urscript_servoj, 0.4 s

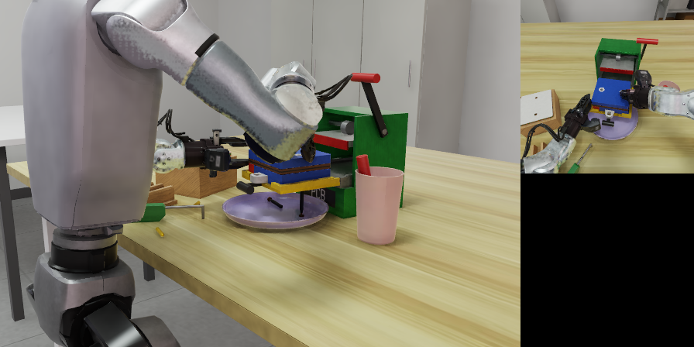R joints -42 -36 34 -11 101 40 -50, 340 -32 125, 63 38 -67, -24 92 30, 38. L joints -25 51 -68 -11 31 36 31, 329 96 109, 94 -35 -2, 2 0 100, 27. Camera -265 -676 291, 61 76 -22, 78 -62 0
servoj([-0.7277, -0.6294, 0.5992, -0.1884, 1.7603, 0.7026, -0.8727]) # right
rq_move(141) # right
servoj([-0.4318, 0.8824, -1.1950, -0.1981, 0.5326, 0.6370, 0.5401]) # left
rq_move(173) # left

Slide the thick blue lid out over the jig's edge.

servoj([-0.7914, -0.4852, 0.6363, -0.1104, 1.7132, 0.6903, -0.9441]) # right
rq_move(140) # right
servoj([-0.4370, 0.8732, -1.1924, -0.1911, 0.5318, 0.6352, 0.5397]) # left
rq_move(172) # left
